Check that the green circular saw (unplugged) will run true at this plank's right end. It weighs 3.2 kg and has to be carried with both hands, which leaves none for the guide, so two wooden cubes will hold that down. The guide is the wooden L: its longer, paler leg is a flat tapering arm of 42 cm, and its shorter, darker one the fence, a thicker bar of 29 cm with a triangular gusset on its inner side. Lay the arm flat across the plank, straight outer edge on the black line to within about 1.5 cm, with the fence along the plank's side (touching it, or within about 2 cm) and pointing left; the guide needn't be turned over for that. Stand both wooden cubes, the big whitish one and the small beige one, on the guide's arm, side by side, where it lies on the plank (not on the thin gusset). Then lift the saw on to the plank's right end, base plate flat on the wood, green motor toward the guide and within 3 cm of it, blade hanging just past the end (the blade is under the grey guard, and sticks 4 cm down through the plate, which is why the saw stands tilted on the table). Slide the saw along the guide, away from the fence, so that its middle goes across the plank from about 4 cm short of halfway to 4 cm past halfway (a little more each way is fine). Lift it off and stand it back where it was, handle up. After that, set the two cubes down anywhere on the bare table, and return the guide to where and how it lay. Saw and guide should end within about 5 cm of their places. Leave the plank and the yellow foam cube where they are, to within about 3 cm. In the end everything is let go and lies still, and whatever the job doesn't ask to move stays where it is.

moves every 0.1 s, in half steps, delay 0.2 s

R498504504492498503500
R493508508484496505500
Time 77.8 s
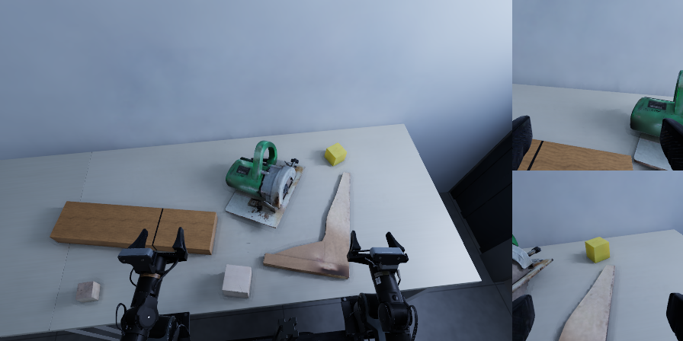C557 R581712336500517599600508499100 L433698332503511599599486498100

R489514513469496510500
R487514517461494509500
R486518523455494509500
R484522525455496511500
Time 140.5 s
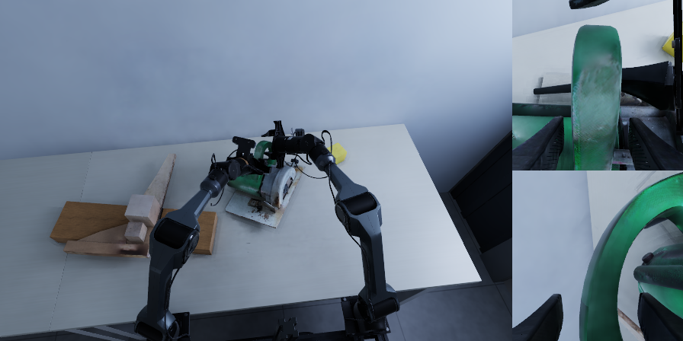C557 R505721426437560549505567426057 L500724407544566561589479459051

R498496504 L500512500
R498496504 L500512500
R498496502 L500510500
L500506500
hold
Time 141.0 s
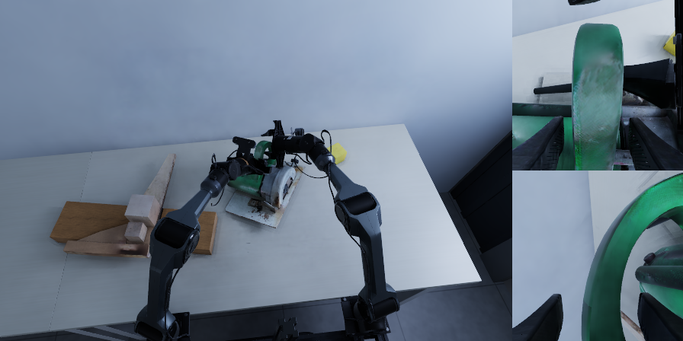C557 R504721426437559550505567426057 L500725407543567561589480459051

hold
hold
hold
R500500500500500500460 L500500500498502498460
R500500500500500500460 L500500500498502498460
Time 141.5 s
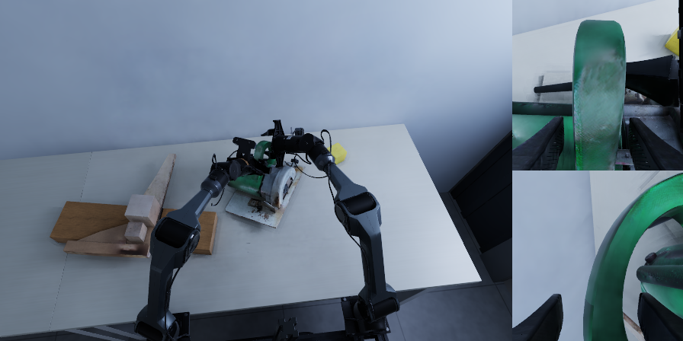C557 R504721426437559550505567426057 L500725407543567561589480459051

R500500500500500500460 L500502500498500500463
R502492504502502502468 L502496498498500498472
R502492504502502502468 L502500496498500498472
R502494504502502502468 L502500496498500498472
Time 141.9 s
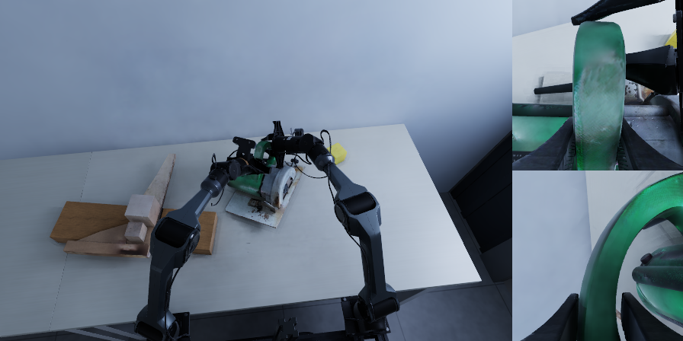C557 R504722425437560549506567426033 L500725408543567561589481458029

R502476504 L502474498
R502460504 L502450498
R502442502504502504490 L502426496498500500490
R502424498503502508490 L504404494502498500490
R505406492505502516490 L505392488508498503490
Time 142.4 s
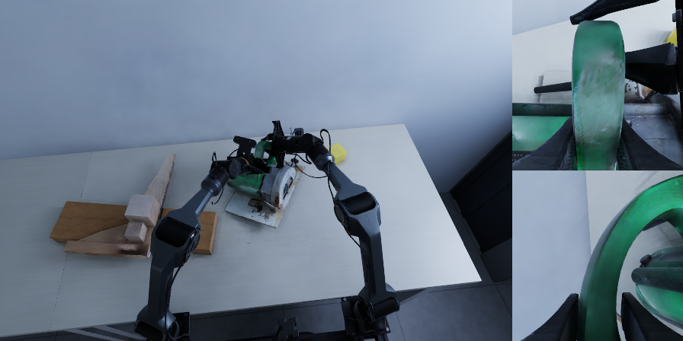C557 R505721426438562548509567426033 L500725408542569558589481458029

R507390484508502523490 L509378483514498505490
R514380479510504529490 L512370477521500508490
R520370473510506533490 L516360475527502508490
R520364471509508535490 L516356471531502508490
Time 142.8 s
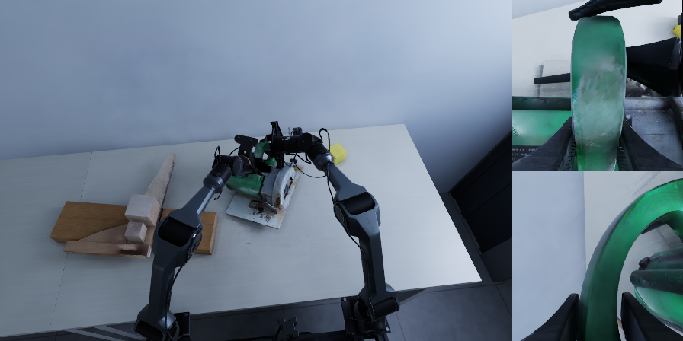C557 R504721423436562546513567427033 L499725405536576553591483463029

R517366481510510533490 L511360483534504505490
R515356481513510535490 L509354485538506505490
R515358493514512533490 L508354495538510503490
R512360499512514531490 L506358502538510501490
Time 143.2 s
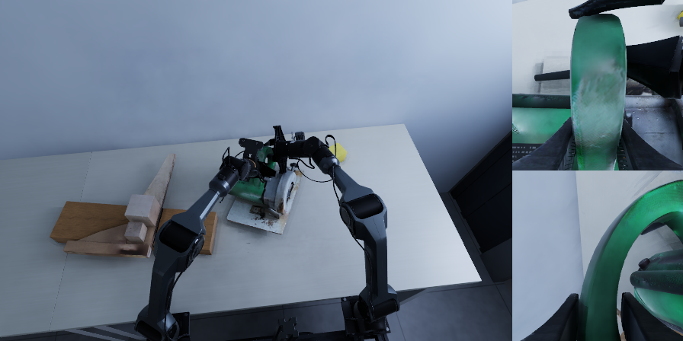C557 R505720417432559544512567427032 L501723399530580553593488466029

R511358493512512531490 L504356496538510501490
R510358497512512529490 L504358498538510499490
R511356491512512531490 L504356494540508501490
R510356497512512531490 L504356500540510499490
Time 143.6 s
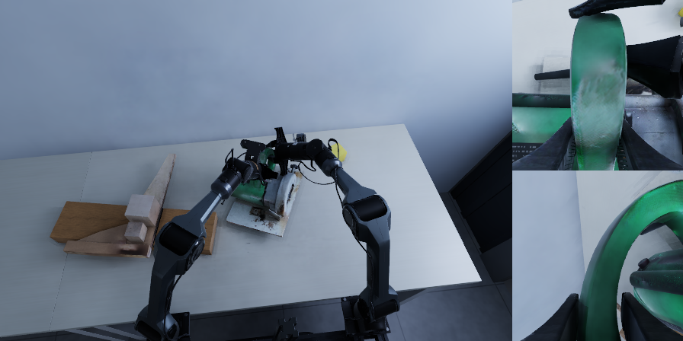C557 R505719415431558543511568427033 L501723397527580553594490467029

R510356501512514529490 L504356504540512499490
R511358509512514529490 L503358512540512497490
R511358511512514529490 L503358514538512497490
R511358511512516529490 L503358514540512497490
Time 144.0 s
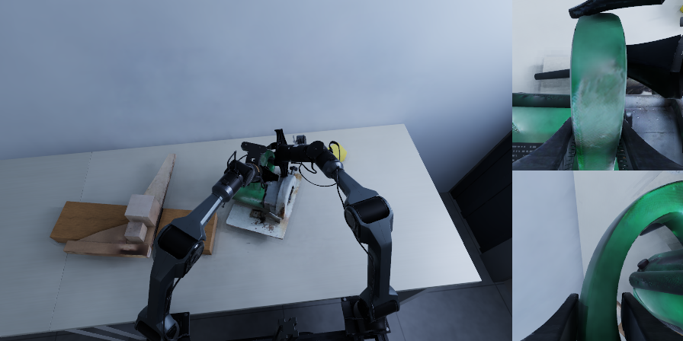C557 R505719413430557543512568428033 L501722395526581553594491468029

R511358511512516529490 L503358514540514497490
R512362503512514529490 L504364506538512499490
R512378499510512527490 L506378500532510498490
R510408495506508521490 L506406494524504496490
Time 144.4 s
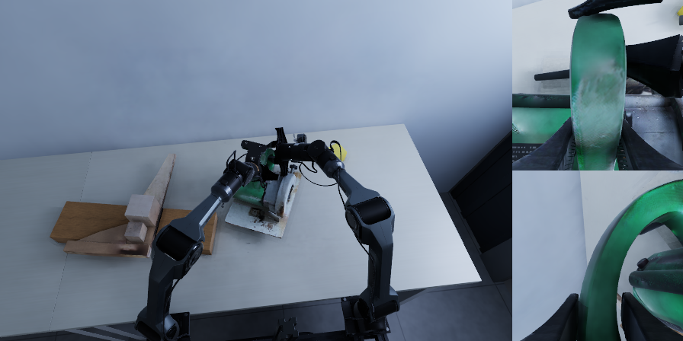C557 R505712413428553545508570429033 L501716395526578557593495464029

R509438491501508516490 L509434489516500495490
R509458489499506514490 L509450485512498495490
R507464484497506514490 L509456483510498495490
R507462484497506516490 L507454482510500495490
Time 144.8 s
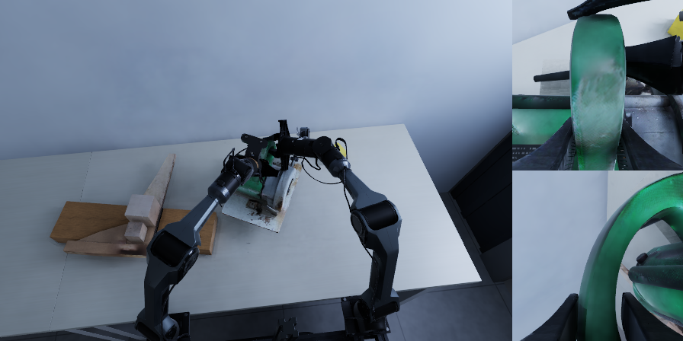C557 R505704412426548547505574433033 L501709394525574562593499463029

R505458490499508516490 L505452488512500495490
R504456496499508514490 L504450494512500495490
R504454502499508514490 L504450498513502493490
R506456504499508514490 L504452500513502493490
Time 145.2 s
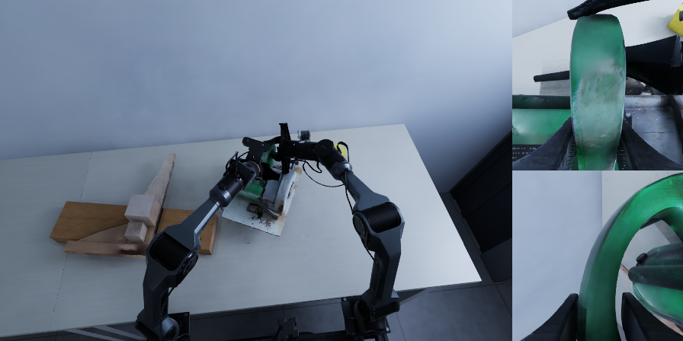C557 R506705410425547546504573432033 L502710392524575562593500464029

R506456504499508512490 L504452502513502493490
R506456504499508512490 L504452502513502493490
R506458504499508512490 L504452502513502493490
R506462504499508512490 L504456502511502493490
R506466504497508512490 L506460502511500493490
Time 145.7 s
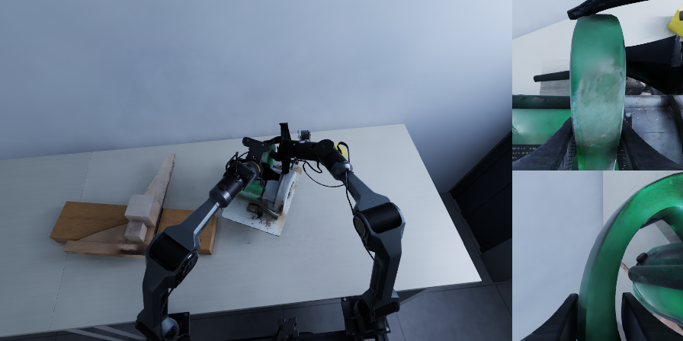C557 R506704409425547547504574433033 L502709392524574562593500463029

R506470506497508510490 L506464502510500495490
R506470506497508510490 L506464502511500493490
R506474506497508510490 L506468502509500493490
R506480506495508510490 L506474502506500494490
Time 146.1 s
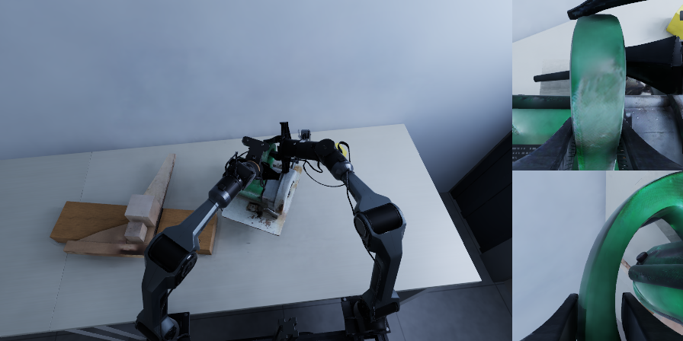C557 R506702409424546547503574433033 L502707392524573563593501463029

R504490506495506508490 L506484502504500494490
R503496508496506506490 L506492504
R504500506498506504490 L504496502
R502502506 L504496502
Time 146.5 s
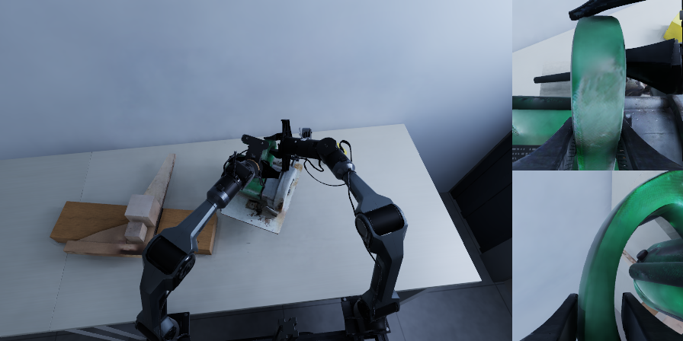C557 R506699409424544548500574433033 L502704392525571565593501462029

R502502506 L504498502
R502504504
R502504504
R502504504
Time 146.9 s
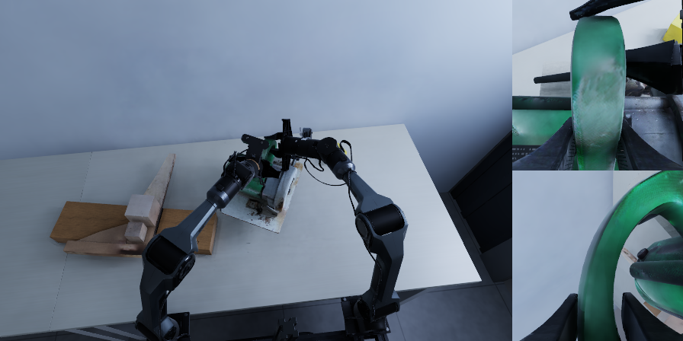C557 R506699410424543548498573432033 L502704392526571566593501462029

R502504502
R502504502
R502504502
R502504502
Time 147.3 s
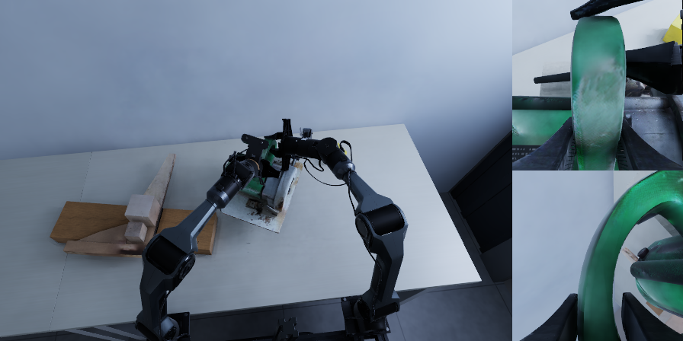C557 R506699410424543548497573431033 L502704392526571566593501462029

R502504502
R502504502
R500504502
R490506493500498498490 L493494491
R483510483498496500490 L481488485500496498490
R462512465496492500490 L464494467498492500490
R446516450494490500490 L449498452494490502490
R434518441492488499490 L438502441494488502490
R431522437492486499490 L434506439492486501490
R445522452494490500490 L449506454494490502490
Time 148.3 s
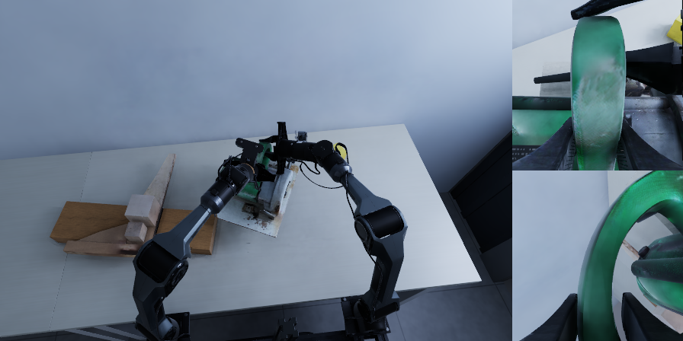C557 R499698403421543544499571429033 L495703386523572566594501466029

R447522454496490498490 L451508456494490502490
R443522452496490498490 L447508452494490502490
R453520458496490496490 L455508461496490502490
R447522454496490496490 L449510456494490502490
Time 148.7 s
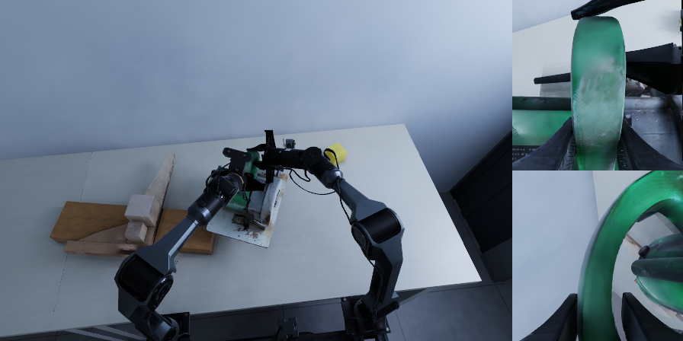C557 R489699395418543539501569427033 L487703377519574565596501471029

R443526452496488496490 L445514452494488502490
R453526458498490496490 L455516461494490502490
R447528456498490496490 L449518458494490504490
R441530454498490496490 L443520456494490504490
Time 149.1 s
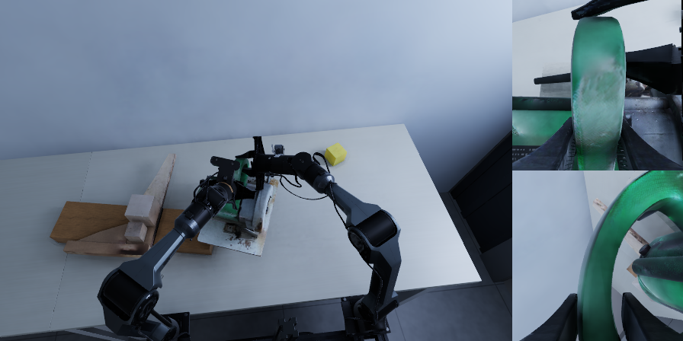C557 R481699388416542534504567426033 L479703370516574565597500476029

R451528460498492494490 L453520462496492504490
R445530458498490494490 L447524460494490504490
R439534455498490494490 L443528458494488504490
R447532464500490494490 L450526466494490506490
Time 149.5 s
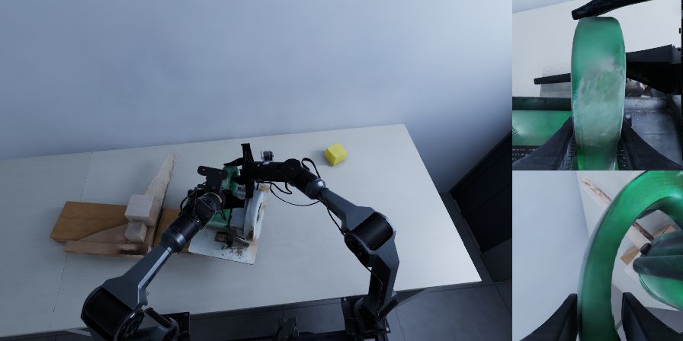C557 R473699381414542530506567426033 L472703363514574566598500480029

R443532462501490492490 L447528464494490506490
R437530459501490492490 L441528460494490506490
R446528466501492492490 L450526468496492506490
R443530462500492494490 L447528464494492506490
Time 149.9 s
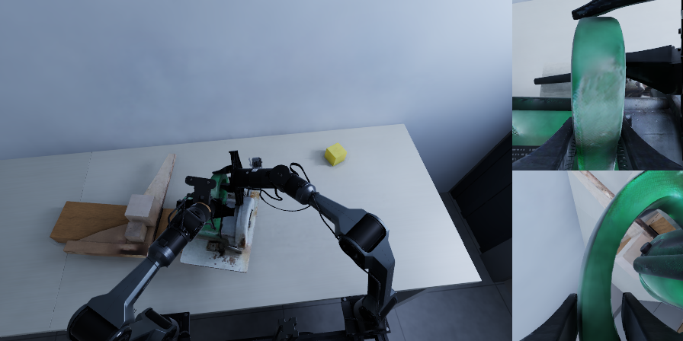C557 R463700374413542526510567426033 L463704356511574566599499485029

R441532460500492494490 L443530460493492508490
R448530466500494494490 L452530468493494508490
R454542469500496494490 L456540471491496507490
R462550475500498494490 L464548477491498507490
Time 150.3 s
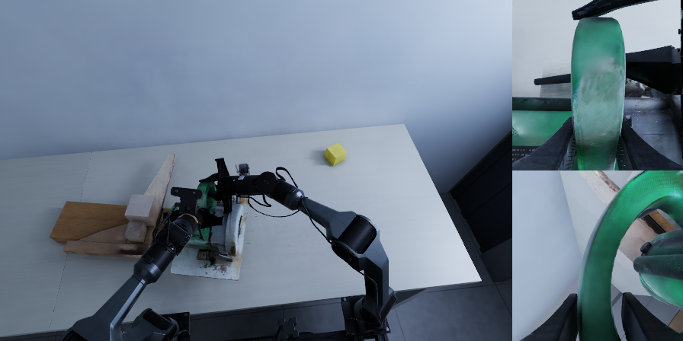C557 R454701367412542522514567427033 L455705349508573568599499489029

R465552479500498494490 L467552480491498507490
R473548484500498494490 L473546486491498507490
R479546490500500494490 L479544492491500507490
R482542497502500494490 L482540499491502507490
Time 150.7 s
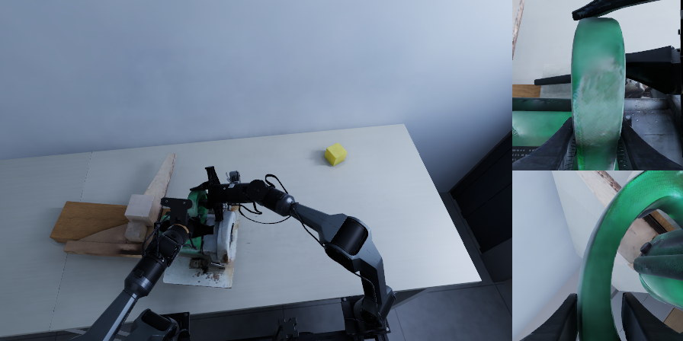C557 R448705362412543520515566426033 L450709344507574567600499491029

R486538501502500494490 L484538503491502507490
R488536501502500494490 L486536503492502505490
R492532501502500494490 L490532503492502505490
R490528503502500494490 L488528505494502506490
